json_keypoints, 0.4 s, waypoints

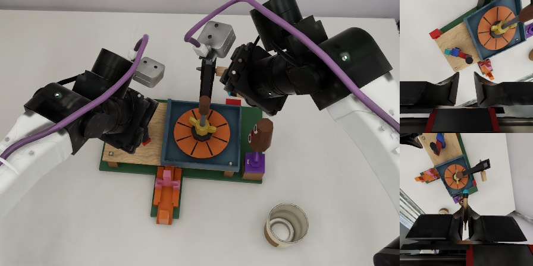R 346 -92 275, 40 36 -84, 87 -45 22, 9. L 330 123 162, 44 -26 -86, -49 -87 0, 39. Camera -12 22 863, 44 -4 -90, -1 -100 4
{"right": {"points": [298.1, -135.6, 376.3, 333.4, -85.3, 272.3, 358.8, -98.6, 278.6]}, "left": {"points": [276.9, 153.7, 265.5, 315.4, 97.2, 162.5, 344.8, 148.9, 162.3]}}

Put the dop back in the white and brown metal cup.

{"right": {"points": [294.0, -159.7, 393.5, 336.0, -106.9, 293.8, 349.3, -121.8, 293.5]}, "left": {"points": [278.3, 111.8, 320.4, 329.1, 47.9, 227.5, 366.8, 92.9, 236.2]}}
